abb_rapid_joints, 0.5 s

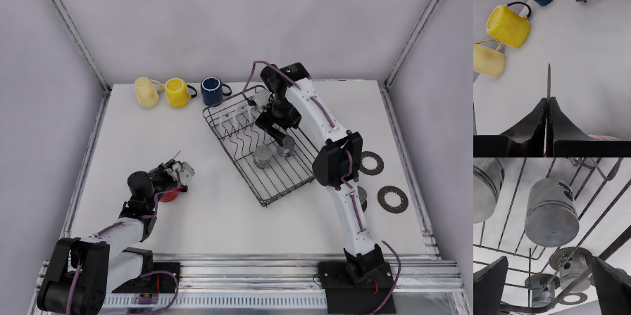R joints 25 140 146 -92 0 -28, 409 -126 134, 7 3 -100, 80 -60 3, 76. L joints -9 65 9 44 14 46, 321 236 120, 90 -39 -20, -42 -62 -67, 2. Camera -156 7 954, 51 3 -86, 0 -100 -3
T_ROB_R: MoveAbsJ [25.4,140.0,146.0,-91.9,0.5,-27.7], vmax, fine, tool0;
T_ROB_R: g_MoveTo 75.9;
T_ROB_L: MoveAbsJ [-9.0,64.8,8.8,43.9,13.8,46.3], vmax, fine, tool0;
T_ROB_L: g_MoveTo 1.6;

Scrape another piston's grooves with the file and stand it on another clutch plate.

T_ROB_R: g_MoveTo 76.2;
T_ROB_L: MoveAbsJ [-5.8,76.7,10.9,61.5,27.4,63.5], vmax, fine, tool0;
T_ROB_L: g_MoveTo 0.0;
